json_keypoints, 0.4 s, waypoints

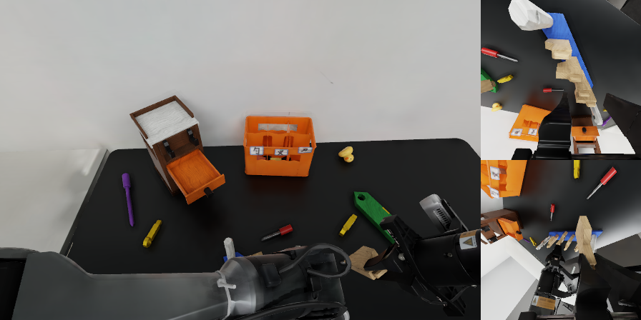R 157 -159 208, 19 49 -85, -70 -54 -47, 13. L 172 -7 136, 32 10 -94, -35 94 -2, 63. Camera 27 36 628, 65 3 -76, -1 -100 -4
{"right": {"points": [134.0, -217.5, 310.0, 168.2, -149.8, 215.6, 145.2, -167.6, 200.3]}, "left": {"points": [133.7, -18.5, 249.6, 157.5, 31.9, 135.5, 186.4, -45.6, 137.3]}}

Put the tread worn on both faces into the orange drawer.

{"right": {"points": [138.6, -223.6, 309.6, 170.1, -161.9, 210.8, 149.7, -175.6, 199.4]}, "left": {"points": [134.5, -14.5, 244.0, 158.6, 39.3, 131.5, 186.8, -39.2, 130.9]}}
